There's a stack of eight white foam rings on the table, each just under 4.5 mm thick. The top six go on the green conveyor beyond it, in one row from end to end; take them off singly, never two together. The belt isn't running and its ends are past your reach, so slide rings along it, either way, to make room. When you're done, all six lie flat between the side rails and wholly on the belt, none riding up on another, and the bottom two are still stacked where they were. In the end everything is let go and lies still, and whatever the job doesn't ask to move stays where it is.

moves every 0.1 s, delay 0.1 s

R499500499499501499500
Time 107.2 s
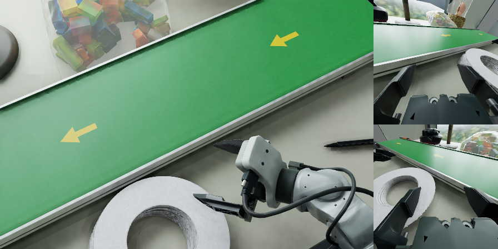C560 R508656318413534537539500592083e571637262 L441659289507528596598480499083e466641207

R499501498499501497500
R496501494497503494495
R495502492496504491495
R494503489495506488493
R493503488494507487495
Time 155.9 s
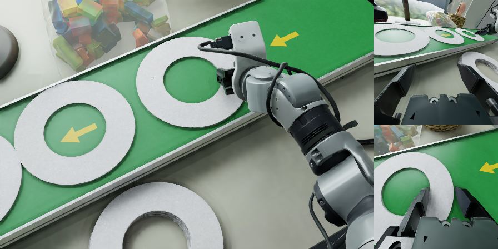C560 R522661370483566573598501522048e550621298 L441659289507528596598480498083e466641207

R500500500499499500519
R496499499500499500512
R496498499
R485498495500497500500
R474498491500494500500
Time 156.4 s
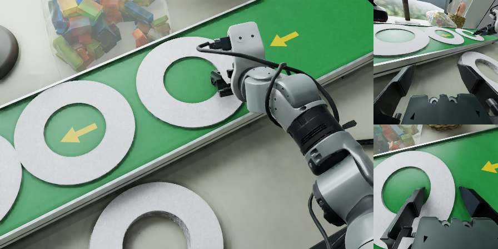C560 R521661369482567572597501523066e549621298 L441659289507528596598480498083e466641207

R465498487500492500500
R460498485500490500500
R465498486500491501500
R466498486501492501500
R463498483501492501500
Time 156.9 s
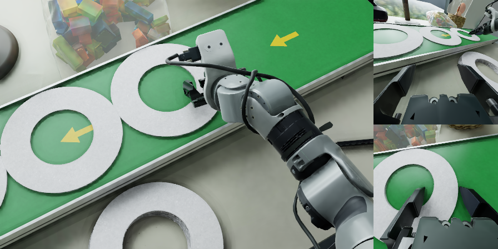C560 R508661364475567570594500533066e545622297 L441659289507528596598480498083e466641207

R463497483500492500500
R464497483500493500500
R464498483500494500500
R472497487501495501500
R480498491500497500500
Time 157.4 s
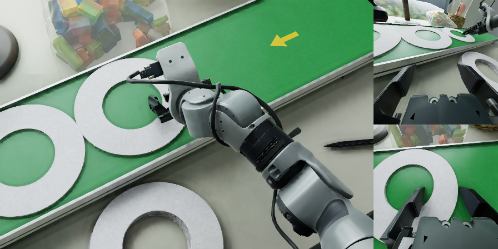C560 R492661357468567567591501542066e539623296 L441659289507528596598480498083e466641207

R490498496
R493498497
R499498501
R502498502
R510498506
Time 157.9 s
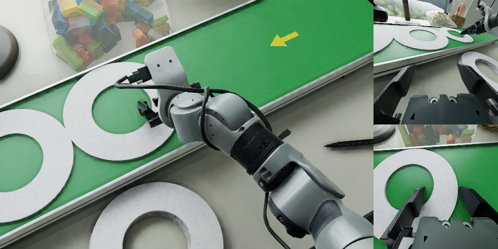C560 R489661356467567566590501544066e538623296 L441659289507528596598480498083e466641207

R518498510501501501500
R527498513501503501500
R531497515500504501500
R526498512500504501500
R526498512499505501500
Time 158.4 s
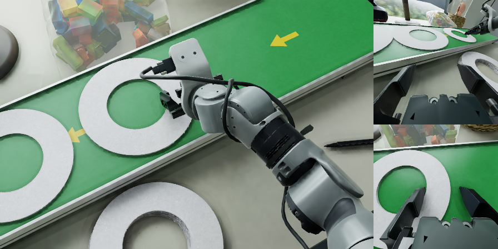C560 R501661361471567569592499540066e543622297 L441659289507528596598480498083e466641207

R530498514500506502500
R535498515500507501500
R536498515500509502500
R537499515499511502500
R533498513500510502500
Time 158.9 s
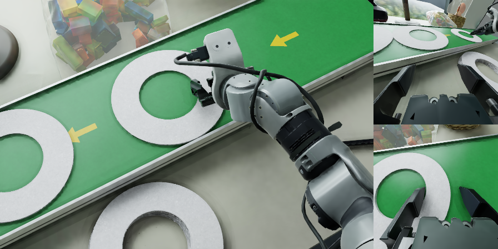C560 R514661366477567571595500531066e548622297 L441659289507528596598480498083e466641207

R535498512500513501500
R538498511500516501500
R531498509500514501500
R531499508500514501500
R531499507500514501500
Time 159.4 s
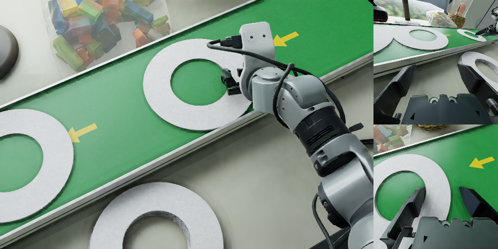C560 R528661370490567574599500513066e551621297 L441659289507528596598480498083e466641207

R532498507500515501500
R521499505500510501500
R518499504500508501500
R517499504500508501500
R517499503500508501500e499502499
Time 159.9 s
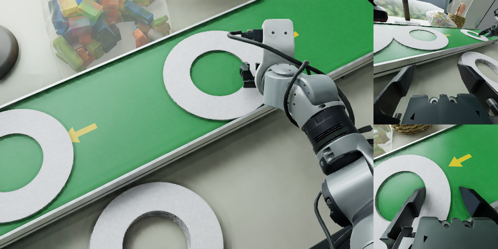C560 R537661372502567574600501496066e552621297 L441659289507528596598480498083e466641207

R515499503500507500500
R514499503500506499500
R512500502500505499500
R510500501500504500500
R510500501500505500500
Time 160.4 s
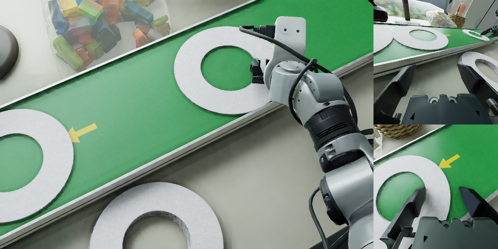C560 R541661373507567574599502489066e552621297 L441659289507528596598480498083e466641207

R510500502500505500500
R509500501500504499500
R505499501
R504499500
R503500500
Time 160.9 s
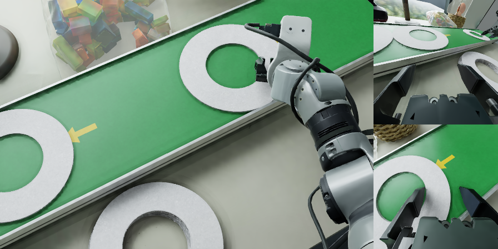C560 R544661373510567574599502485066e552621297 L441659289507528596598480498083e466641207

R503499500
R503500500
R502499500
R502500500
hold
hold
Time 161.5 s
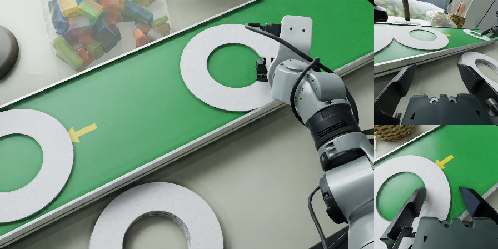C560 R544661373511567574599502484066e552621297 L441659289507528596598480498083e466641207

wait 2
R500497500
R499495499
R496489498
R492482499
R488477494501496502500
R486476489501494502500
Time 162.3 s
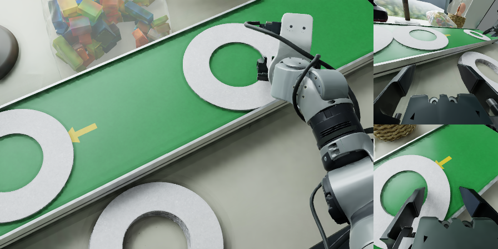C560 R544658371512568573599499484066e554622296 L441659289507528596598480498083e466641207

R481477480502489503500
R477478474502485503500
R474481469502482503500
R472484467502481503500
R478488475502485503500
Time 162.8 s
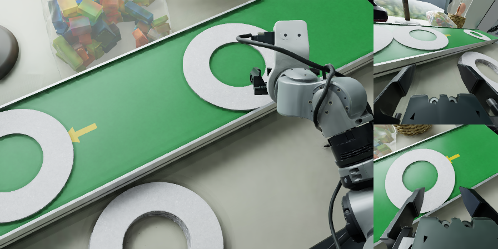C560 R537652359497568573600499505066e560626291 L441659289507528596598480498083e466641207

R477491475502485503500
R476495471501485503500
R479496473501486503500
R476496472501486503500
R475498469500485503500
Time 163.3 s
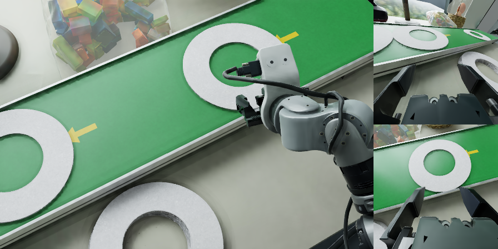C560 R529651348482567572597499525066e564629286 L441659289507528596598480498083e466641207

R476499471500486503500
R476500470500485503500
R474501467500484502500
R476501469499485502500
R475501468499485503500
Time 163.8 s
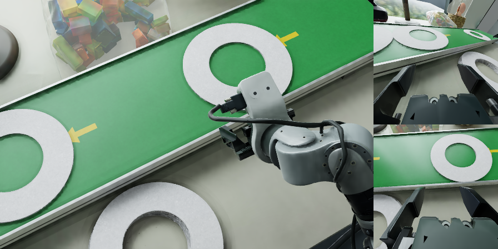C560 R520652335467567567589498545066e566632281 L441659289507528596598480498083e466641207

R475503465499484503500
R477503468499485503500
R476502468500485502500
R475503466499484502500
R479504469499486502500e503500497
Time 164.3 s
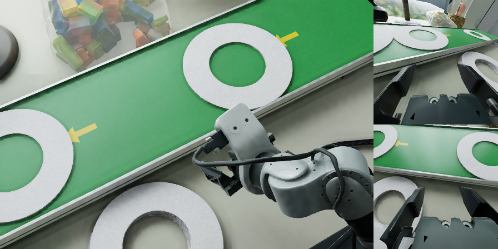C560 R511653322453567558577499564066e567633278 L441659289507528596598480498083e466641207

R482508473499488501500e504500495
R483510476499490502500
R484510479499491502500
R488506485499494502500
R491507490499496502500
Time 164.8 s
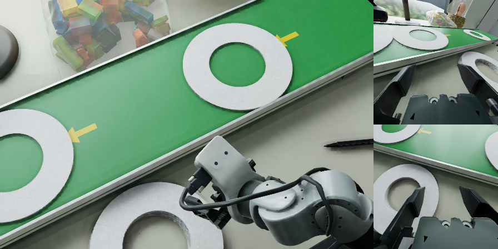C560 R506657313445567550566498575066e568634276 L441659289507528596598480498083e466641207

R492508491499497503500
R493509492499497502500
R493507493499497502500
R494506493499498502500
R496505495
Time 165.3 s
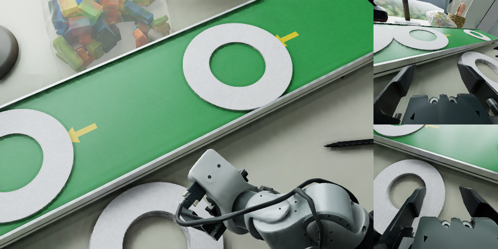C560 R504661310443567547563499578066e568634275 L441659289507528596598480498083e466641207

R496505496499499502500
R495506495499498502500
R496507496
R497504497
R498502498
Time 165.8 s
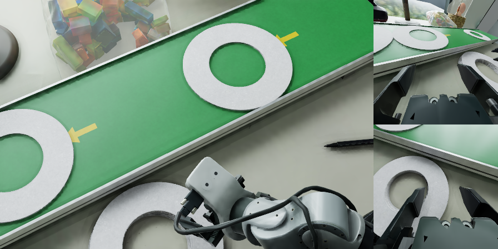C560 R503663309442567547562499579066e569634274 L441659289507528596598480498083e466641207

R498500498
R498500498
R498500498
R498500498
R498500499
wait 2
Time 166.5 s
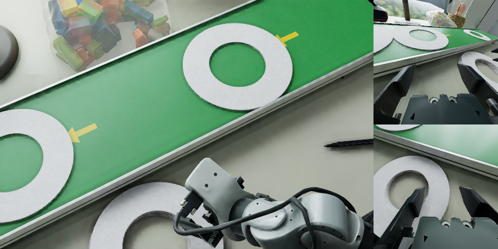C560 R503663309442567546562499579066e569635274 L441659289507528596598480498083e466641207

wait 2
R500501500
R500502500
R499504499
R499507499
R498508499499500500500
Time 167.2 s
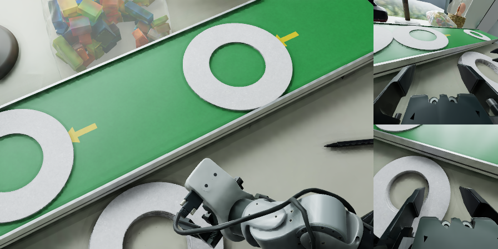C560 R502664309441566546562500579066e569635273 L441659289507528596598480498083e466641207

R499509499
R499507499
R499505499
R499502499
hold
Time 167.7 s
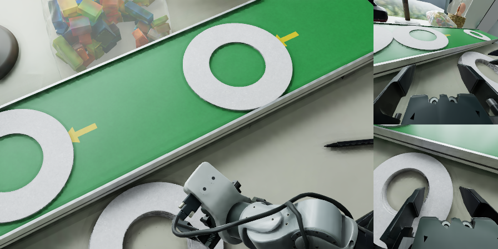C560 R502667308441567546562501578066e568635272 L441659289507528596598480498083e466641207

hold
hold
R500501499501500500475
R500501500501500500475
R500500500500500501486
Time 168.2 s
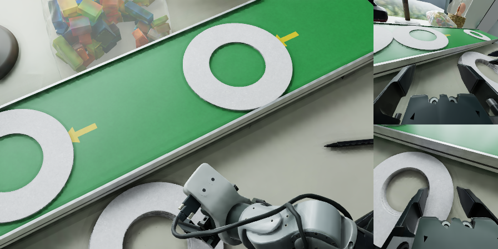C560 R502667308441567546562501578052e568635272 L441659289507528596598480498083e466641207

R500499500500499500493
R500495500500500500493
R501491500500500500493
R501480498
R501472497
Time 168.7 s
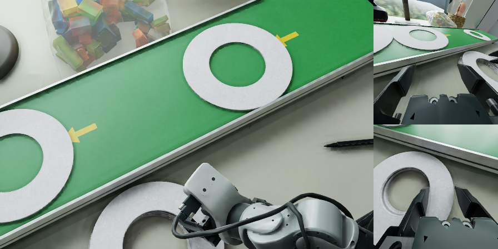C560 R502665308441567546562501578049e568635273 L441659289507528596598480498083e466641207

R501465498
R501462499
R499467508500502500490
R497475516499504500490
R495488527498507500490e492486524
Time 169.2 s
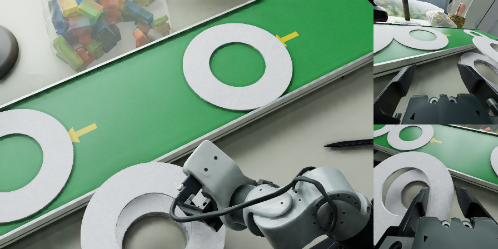C560 R501650310441565548563500578049e564634280 L441659289507528596598480498083e466641207

R495497536498509499490e492486521
R495502533498509499504
R495504535498510500500
R495504538499510500490
R494503542500511500490
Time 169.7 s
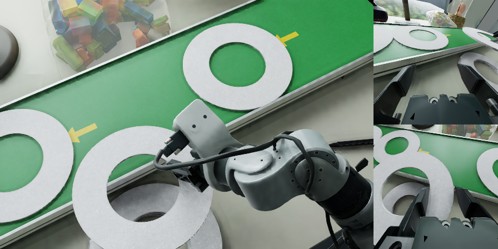C560 R499648324447566553572501570049e559630288 L441659289507528596598480498083e466641207

R494504543500511499504
R495504544500512500500
R495504543500512500490
R495504543500511500490
R494504544500511500490
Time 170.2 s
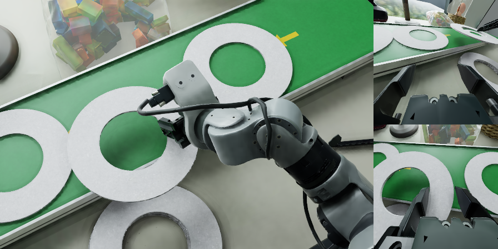C560 R495650343457567561582501557049e550625294 L441659289507528596598480498083e466641207

R496504541501511499504
R497507536501510499500
R497509534501509500490
R499512524501506500490
R501514515501504500504
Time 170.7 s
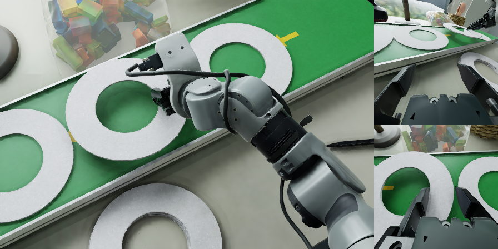C560 R493655357466568565589501545049e542621298 L441659289507528596598480498083e466641207

R500512506
R499510503502501500490
R499505502
R499501502502500500504
R499499502
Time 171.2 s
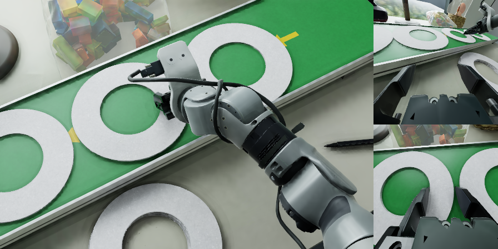C560 R494661358468567566590501543049e540622297 L441659289507528596598480498083e466641207

R498498502501499500490
R499498501501499500518
R499498501500500500519
R501497502501500500512
R504498503
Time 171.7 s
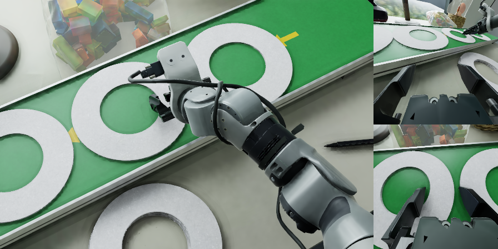C560 R494661358467567567590501544065e540622297 L441659289507528596598480498083e466641207

R511497507501501500500
R519498511500502500500
R529498514500505500500
R536498516500507501500
R528498512500505501500
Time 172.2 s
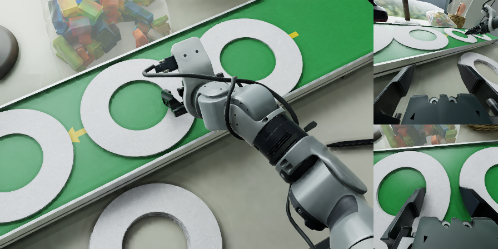C560 R501661361469567568591500541065e543622297 L441659289507528596598480498083e466641207

R527498512500506501500
R531498513500507500500
R533498514500508500500
R535499514500510501500
R537498514500512501500
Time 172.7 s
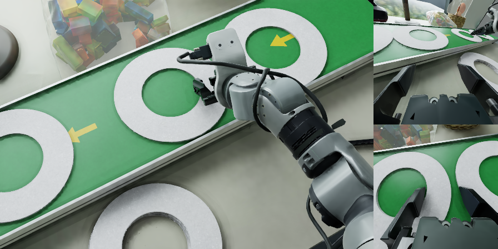C560 R515661367477567571595500531065e549621297 L441659289507528596598480498083e466641207

R532498512500511501500
R534499510500514501500
R538499510500517501500
R531499508500513500500
R529499506499513500500
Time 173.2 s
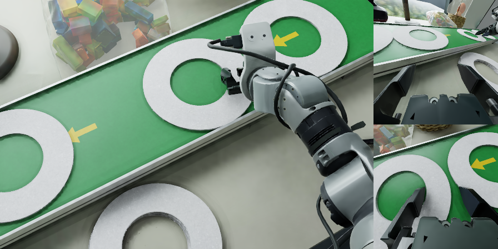C560 R528661370489566574599501514065e552621297 L441659289507528596598480498083e466641207

R528499506500513500500
R530499506500514500500
R521499505500509500500
R519499504500508500500
R518500503500508500500
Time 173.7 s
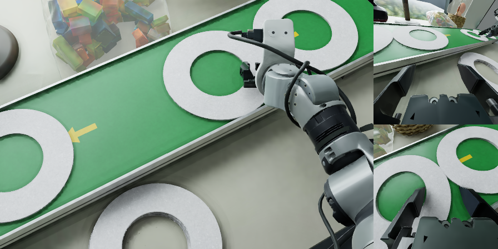C560 R536661372500566575600502499065e553620297 L441659289507528596598480498083e466641207

R518499503500508500500
R517499503499507500500
R515500503499506500500
R513500502499505499500
R512500501500505499500
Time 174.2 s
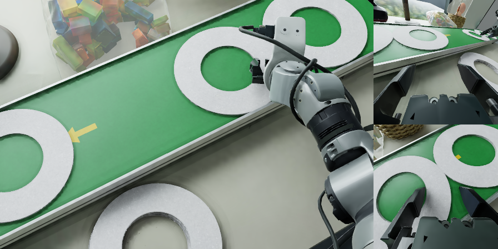C560 R541661373506567574599503490065e553620297 L441659289507528596598480498083e466641207

R513500501500505499500
R512499502500505499500
R509500501500503499500
R508500501
R506499500
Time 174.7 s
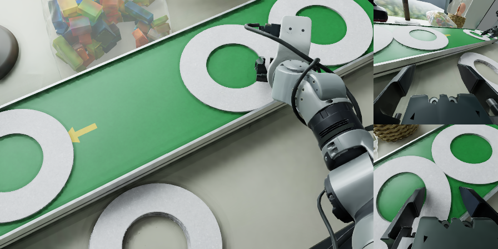C560 R544661374509566574599502486065e553620298 L441659289507528596598480498083e466641207

R506500500
R505500500
R505500500
R504499500
R502500500
